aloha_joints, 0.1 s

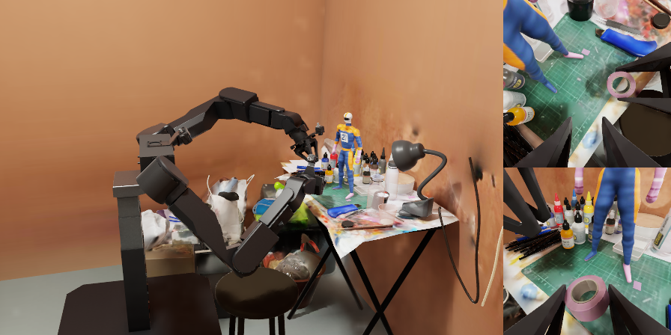R joints -43 16 20 -92 -43 15 52, 690 -66 80, 70 68 -23, 69 -72 0, 43. L joints 109 -21 -105 79 108 8 -51, 693 12 136, 42 -40 -81, -72 -69 -3, 31. Torso joints 221. Base. Camera 88 -1721 771, 19 92 -34, 98 -21 0
[1.910, -0.374, -1.827, 1.372, 1.880, 0.141, -0.896, 0.31, -0.754, 0.275, 0.341, -1.607, -0.758, 0.268, 0.904, 0.43, 0.221, 0.000, 0.000, 0.000]

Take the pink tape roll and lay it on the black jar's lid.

[1.910, -0.424, -1.812, 1.445, 1.850, 0.238, -0.781, 0.39, -0.754, 0.241, 0.340, -1.621, -0.642, 0.158, 0.901, 0.32, 0.221, 0.000, 0.000, -0.001]
